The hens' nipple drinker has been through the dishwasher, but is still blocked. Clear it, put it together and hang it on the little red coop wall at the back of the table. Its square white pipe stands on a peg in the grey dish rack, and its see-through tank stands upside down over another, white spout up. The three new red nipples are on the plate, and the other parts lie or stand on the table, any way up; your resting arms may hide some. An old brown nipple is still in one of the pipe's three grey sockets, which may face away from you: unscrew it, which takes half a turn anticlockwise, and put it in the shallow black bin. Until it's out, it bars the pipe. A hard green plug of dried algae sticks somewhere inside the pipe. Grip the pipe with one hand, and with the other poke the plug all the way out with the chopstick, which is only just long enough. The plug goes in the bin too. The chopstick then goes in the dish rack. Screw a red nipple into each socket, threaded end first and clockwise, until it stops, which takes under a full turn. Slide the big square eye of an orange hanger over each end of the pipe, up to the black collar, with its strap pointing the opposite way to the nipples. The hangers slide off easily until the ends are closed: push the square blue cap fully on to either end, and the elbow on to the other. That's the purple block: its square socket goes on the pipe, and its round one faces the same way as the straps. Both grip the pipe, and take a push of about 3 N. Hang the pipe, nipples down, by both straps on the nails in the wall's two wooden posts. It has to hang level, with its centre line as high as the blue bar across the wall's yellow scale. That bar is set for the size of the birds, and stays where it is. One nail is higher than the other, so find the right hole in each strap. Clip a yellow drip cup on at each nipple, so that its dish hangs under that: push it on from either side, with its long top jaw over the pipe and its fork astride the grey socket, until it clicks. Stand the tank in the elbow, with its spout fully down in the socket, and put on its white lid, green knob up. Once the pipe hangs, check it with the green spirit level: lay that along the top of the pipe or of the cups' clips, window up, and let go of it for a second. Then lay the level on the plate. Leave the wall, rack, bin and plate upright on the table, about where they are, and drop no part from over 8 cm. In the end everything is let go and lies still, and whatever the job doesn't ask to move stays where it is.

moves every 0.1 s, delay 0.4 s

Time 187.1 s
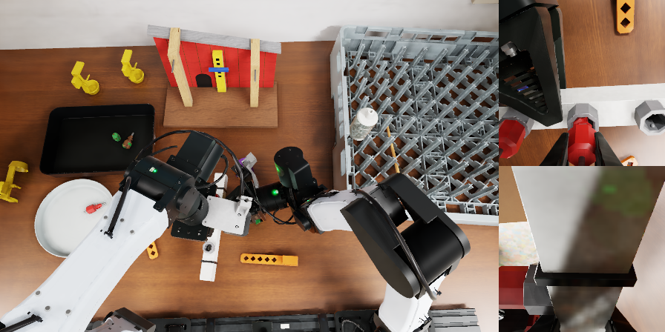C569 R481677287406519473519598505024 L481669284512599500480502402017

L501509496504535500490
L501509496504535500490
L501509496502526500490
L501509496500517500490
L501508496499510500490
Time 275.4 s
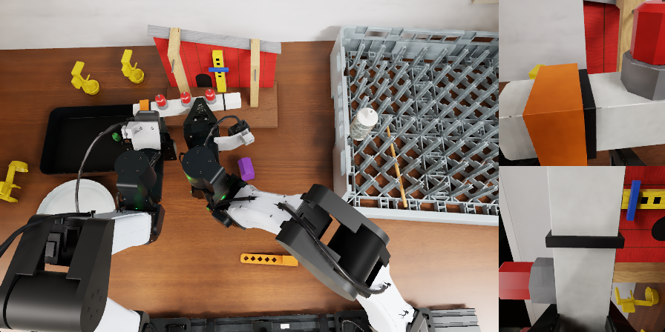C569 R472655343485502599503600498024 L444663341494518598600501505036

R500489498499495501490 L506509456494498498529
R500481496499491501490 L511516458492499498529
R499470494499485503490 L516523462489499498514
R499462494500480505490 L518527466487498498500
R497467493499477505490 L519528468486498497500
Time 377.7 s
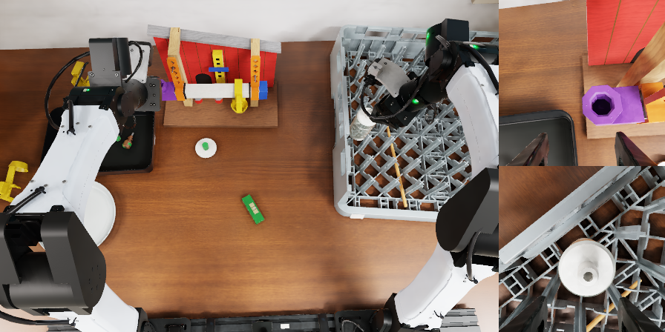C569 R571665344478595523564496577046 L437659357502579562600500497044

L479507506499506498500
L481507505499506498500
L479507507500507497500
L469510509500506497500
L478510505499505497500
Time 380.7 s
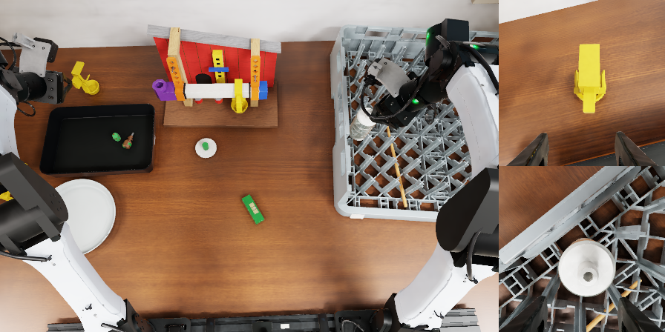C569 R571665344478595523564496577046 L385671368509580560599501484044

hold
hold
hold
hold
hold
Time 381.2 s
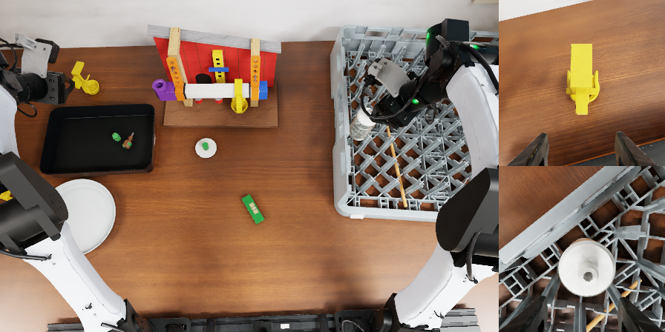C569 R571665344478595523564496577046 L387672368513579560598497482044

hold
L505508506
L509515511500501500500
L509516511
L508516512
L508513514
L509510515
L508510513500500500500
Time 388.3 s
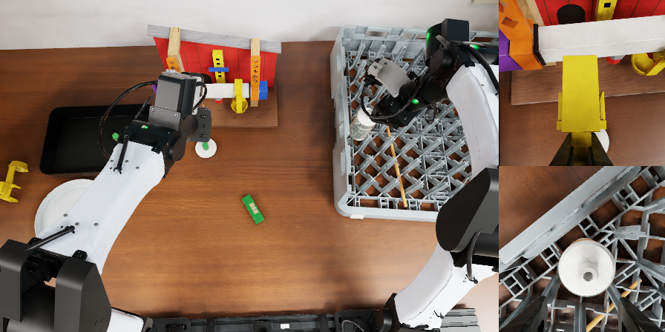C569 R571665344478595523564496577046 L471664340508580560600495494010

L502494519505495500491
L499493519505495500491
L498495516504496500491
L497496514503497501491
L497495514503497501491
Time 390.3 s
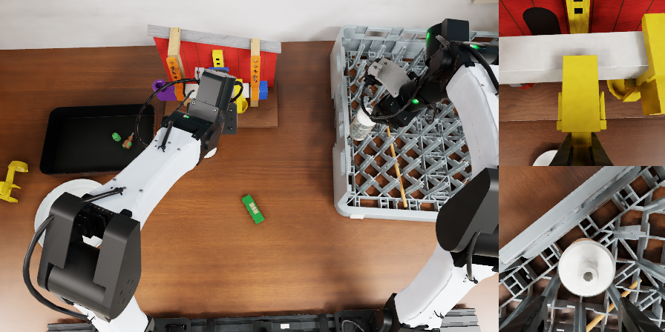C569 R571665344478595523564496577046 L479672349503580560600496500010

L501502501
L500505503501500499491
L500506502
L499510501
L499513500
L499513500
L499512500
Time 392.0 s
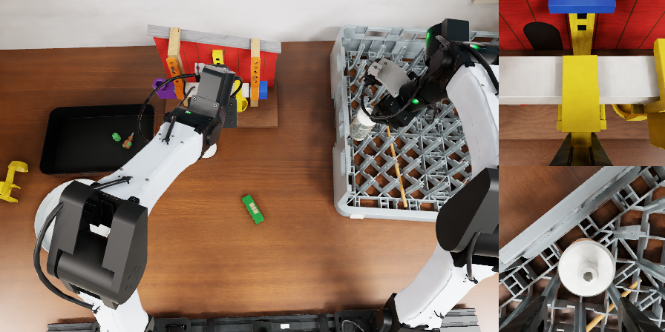C569 R571665344478595523564496577046 L479674354503578563600495502010

L500502506497502500491
L500502506497502500491
L500501507
L500501507
L500500500500500500491
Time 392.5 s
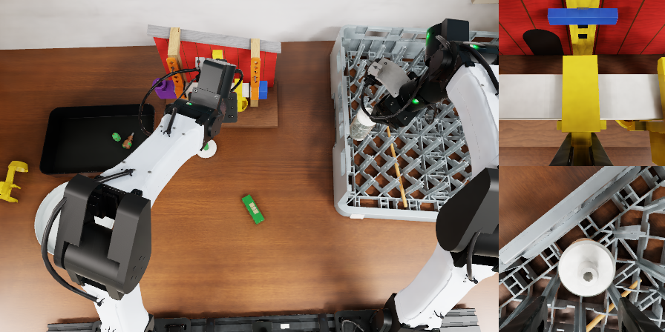C569 R571665344478595523564496577046 L479673356502580560600495502010

hold
hold
hold
L500500500500500500527
L500500500500500500527
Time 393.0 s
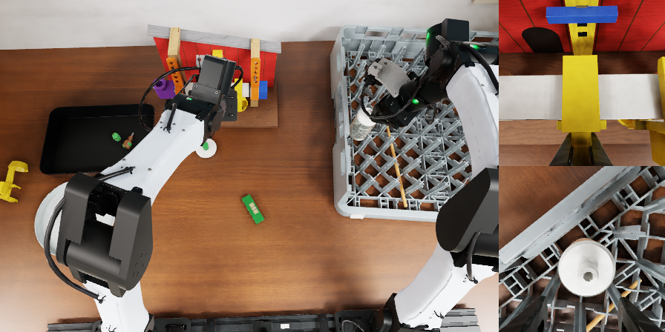C569 R571665344478595523564496577046 L479673356502581558600496502010

L500500500500500500519
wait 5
L502498497
L503495494
L503487487
L503478481
L500468474501499498500
L497459470502498496500
L489466468501494493509
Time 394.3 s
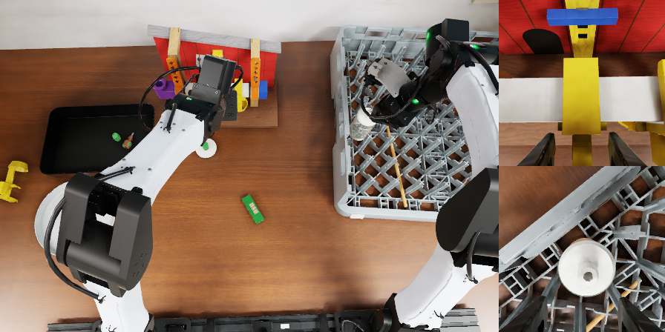C569 R571665344478595523564496577046 L478674356501581558600497502035

L481478471500490490509
L474493473498486486500
L468502476497483483500
L467505478497481481500
L470503479498482480500
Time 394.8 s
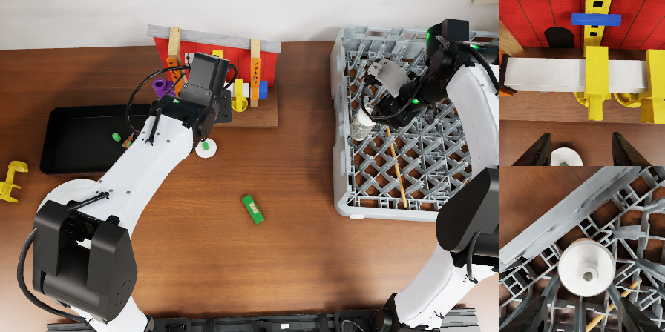C569 R571665344478595523564496577046 L475662348502580560599492507044

L472501480499482480500
L472500480499482480500
L473501480500482479500
L473502480500482479500
L473502479499482479500
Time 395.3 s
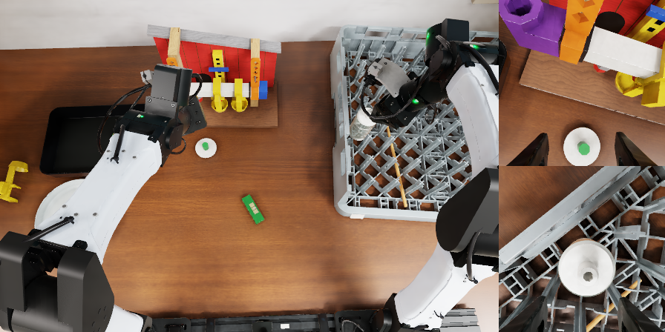C569 R571665344478595523564496577046 L459665341502582558591474533044

L474503479499483479500
L475502480499483479500
L476503480499483479500
L476503481500483479500
L476504480500483480500
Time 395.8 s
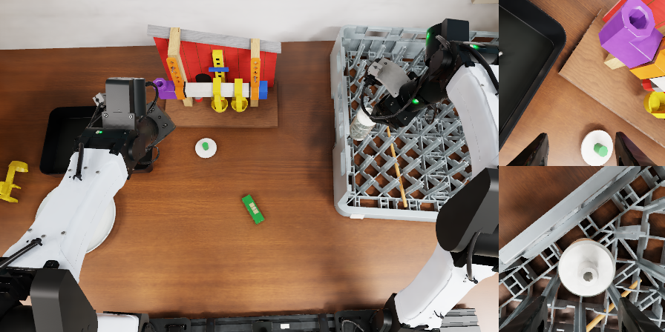C569 R571665344478595523564496577046 L444666335504581558570456556044

L477503480500483480500
L477503480500484479500
L477503481500484479500
L478504481499484479500
L480504481499484479500
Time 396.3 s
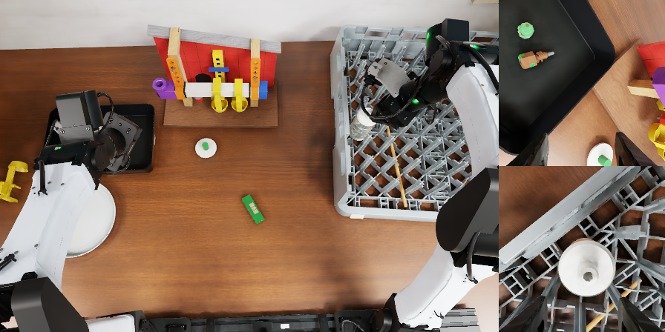C569 R571665344478595523564496577046 L430669328506580559542444572044

L480506480499484479500
L479507480499484479500
L480509480498484478500
L480511480498484478500
L480512483498484477500
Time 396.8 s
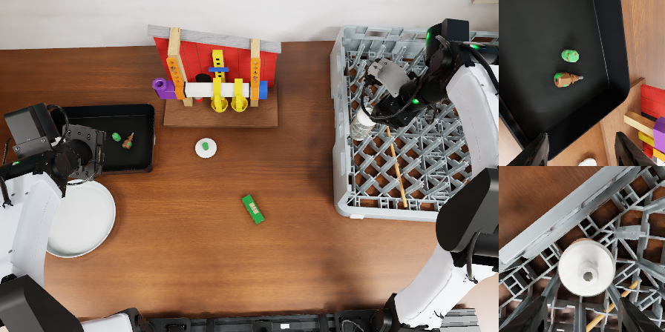C569 R571665344478595523564496577046 L415670323508578562509437578044

L480511484498484477500
L479508486499483478500
L476502490501483479500
L475500491502483480500
L475501490501483479500
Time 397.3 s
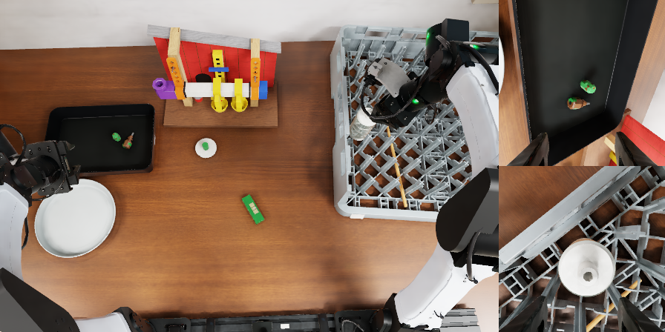C569 R571665344478595523564496577046 L402673314510578562474442577044

L476502490501483479500
L475501491501483480500
L475501491502483480500
L475501491502482479500
L474502490502482479500
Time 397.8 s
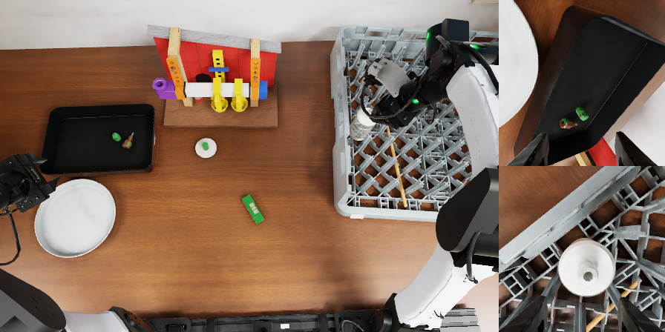C569 R571665344478595523564496577046 L389675308510576564442452566044

L474502491502482479500
L474502491502482479500
L474502491502482479500
L476501492502483480500
L485500496502487485500
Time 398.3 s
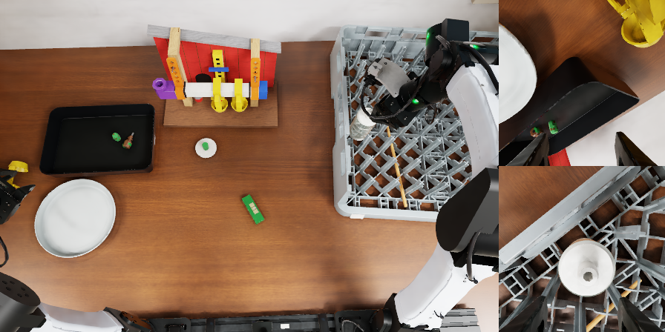C569 R571665344478595523564496577046 L375677303509574566419467548044

L489499498502489487500
L492500498502491487500
L490501497502491487500
L492501497502492488500
L497500499502495491500
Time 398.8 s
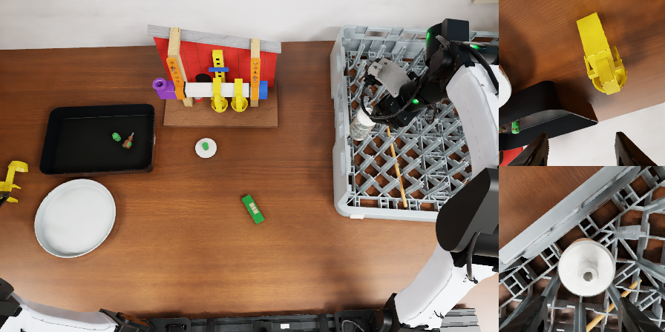C569 R571665344478595523564496577046 L364678299507573568406483529044

L499499500503496492500
L499500500502496492500
L498501500502495492500
L497501499502495492500
L497501499502496491500
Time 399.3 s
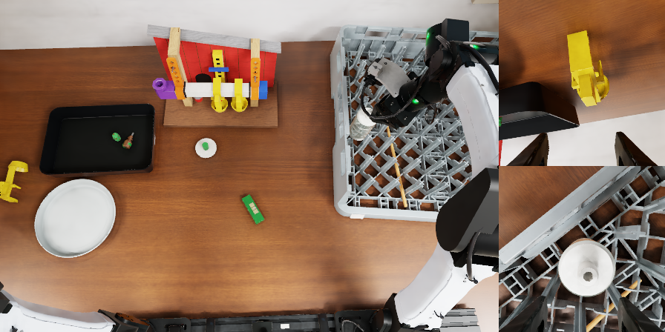C569 R571665344478595523564496577046 L359678298507572569402491519044

L499500500502497493500
L503500502503499494500
L505499503503500495500
L506499503503500495500
L505500502502500496500
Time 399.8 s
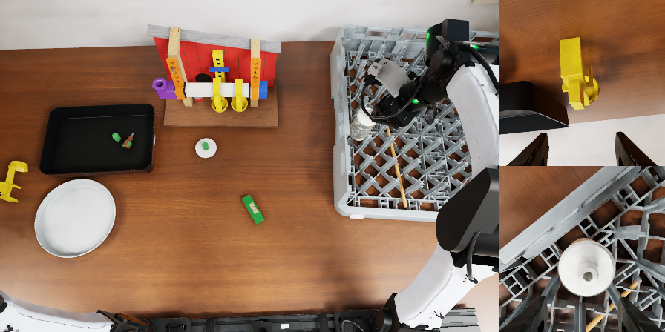C569 R571665344478595523564496577046 L356679296506572569401496513044

L505500502502500496500
L505500502502500496500
L503500501501500497500
hold
hold
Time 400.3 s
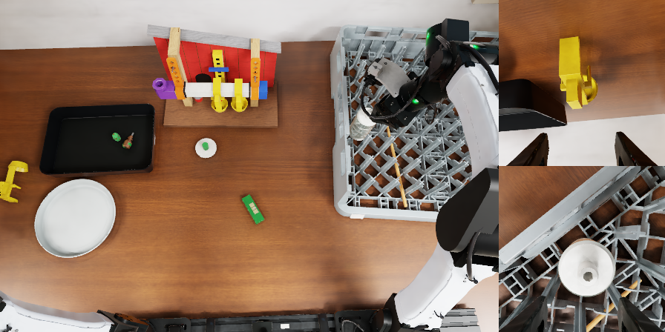C569 R571665344478595523564496577046 L357678297507571570401498513044

hold
hold
hold
L504506505
L508512510
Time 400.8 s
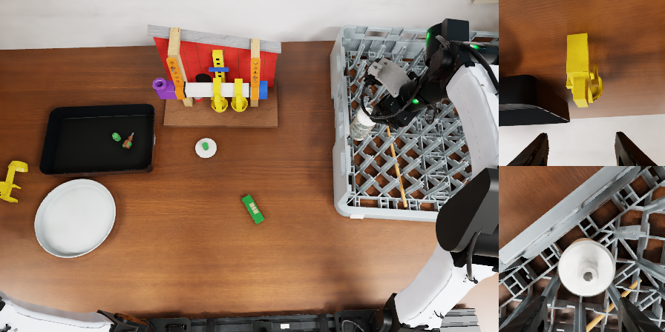C569 R571665344478595523564496577046 L358678297509570570401500513044

L511519514
L516525513498501497500
L516523512497501497500
L514523510497501497500
L510521508497500498500
L509520507497501498500
L510519506497501498500
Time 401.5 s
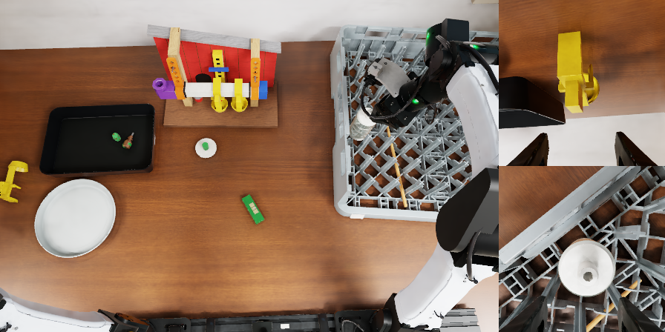C569 R571665344478595523564496577046 L358682301508569572401499512044

L509516505497501498500
L508514505497501499500
L506514506
L505514508
L504512507
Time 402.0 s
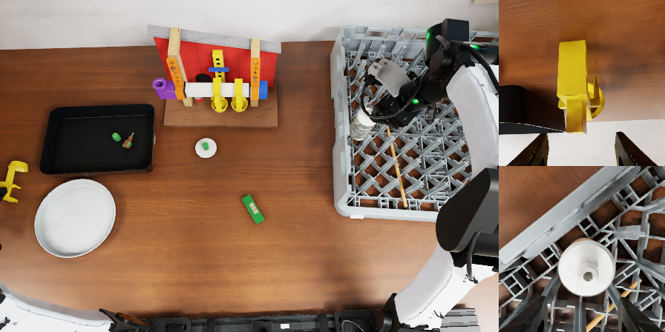C569 R571665344478595523564496577046 L358685303509569572401500512044

L504508506
L503504504
L502503504
L503503504
L503503504
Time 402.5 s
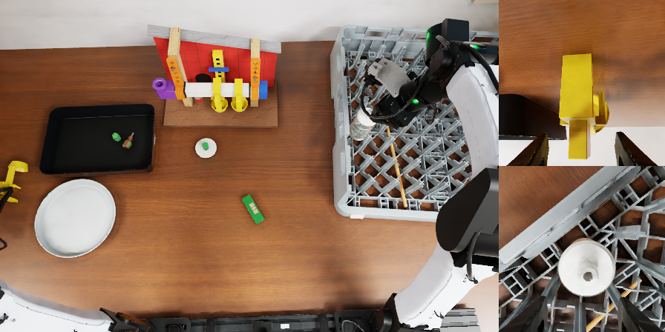C569 R571665344478595523564496577046 L359689304510570571401503512044

L503503503
L502503501
L501502500
L502502499
L502502500
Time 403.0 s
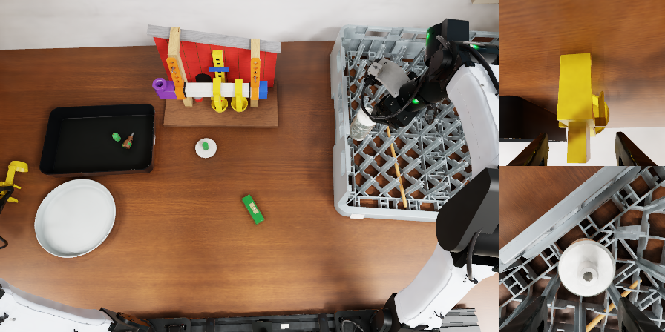C569 R571665344478595523564496577046 L359689305510571570401501512044

L502501500
L502501499
L502502499
L502502499
hold
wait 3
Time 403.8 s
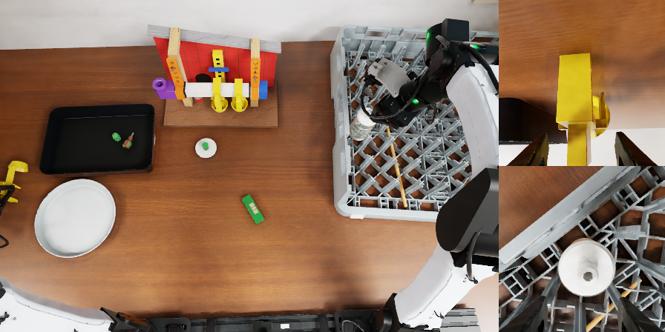C569 R571665344478595523564496577046 L359690305510571570401501513044

L500500500500500500460
L500499500500500500460
L500499500500500500480
L500499500500500500491
L500500500500500500491
L500499500500500500491
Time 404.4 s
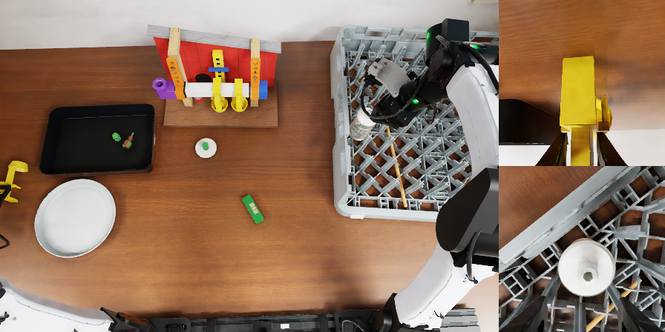C569 R571665344478595523564496577046 L359690305510571570401501513010

L502488502500501501491
L504477503501502503491
L508464510501506507491
L511451516503510512491
L513443525505514520491
L512439529507517525491
L515442529506519525491
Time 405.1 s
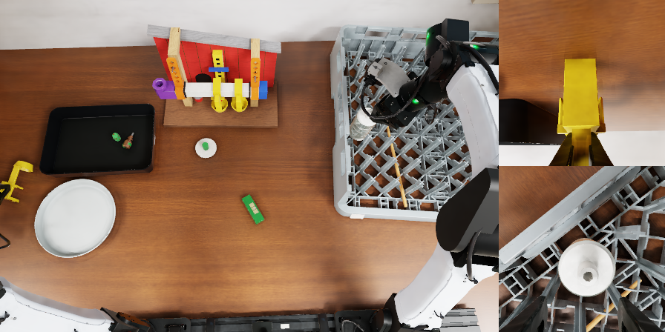C569 R571665344478595523564496577046 L362690305513572568401504514010

L517447528505519525491
L517450526505519526491
L518451525506519526491
L518456520506519526491
L519461517506519526491
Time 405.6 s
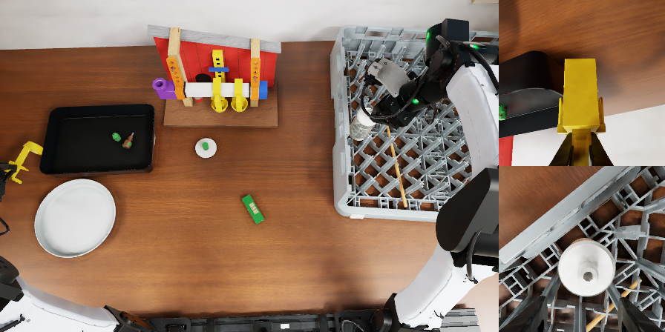C569 R571665344478595523564496577046 L371676315513573567407485534010

L521470512506519526491
L525479507506519525491
L528487503504519524491
L529488502504520524491
L528487503504520525491
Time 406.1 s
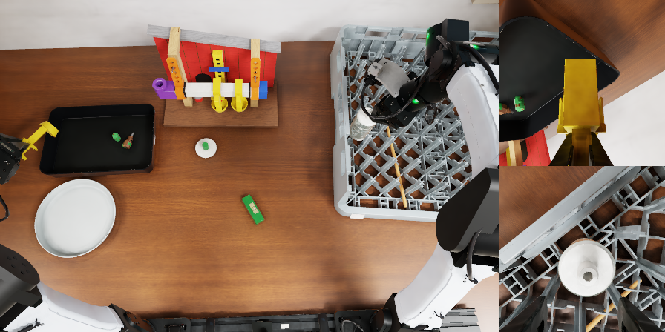C569 R571665344478595523564496577046 L381667324511573567425461554010

L527486503505520525491
L527486503505519525491
L527488503504519525491
L527488503504519525491
L526488503505519525491
